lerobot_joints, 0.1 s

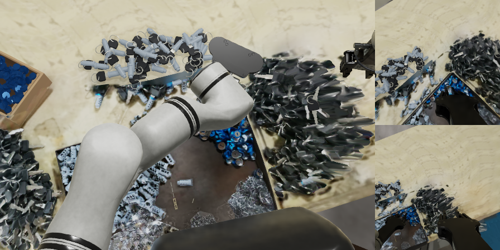R joints 45 60 -123 -82 -95 -87 227, 336 -328 187, 0 0 -100, -28 -96 0, 35. L joints -92 -124 151 30 95 57 -202, 341 -77 46, 12 -10 -99, -65 -76 0, 15. Camera 118 43 1016, 22 -5 -97, -22 -98 0
{"right_j1.pos": 45.1, "right_j2.pos": 60.2, "right_j3.pos": -122.9, "right_j4.pos": -82.4, "right_j5.pos": -94.8, "right_j6.pos": -86.6, "right_j7.pos": 227.4, "right_grip.pos": 56, "left_j1.pos": -92.5, "left_j2.pos": -124.1, "left_j3.pos": 150.8, "left_j4.pos": 30.4, "left_j5.pos": 95.3, "left_j6.pos": 56.7, "left_j7.pos": -201.9, "left_grip.pos": 24}

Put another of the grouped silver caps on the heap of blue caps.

{"right_j1.pos": 45.1, "right_j2.pos": 60.2, "right_j3.pos": -122.9, "right_j4.pos": -82.4, "right_j5.pos": -94.8, "right_j6.pos": -86.6, "right_j7.pos": 227.4, "right_grip.pos": 58, "left_j1.pos": -93.1, "left_j2.pos": -123.9, "left_j3.pos": 153.6, "left_j4.pos": 30.7, "left_j5.pos": 92.4, "left_j6.pos": 55.2, "left_j7.pos": -202.4, "left_grip.pos": 45}
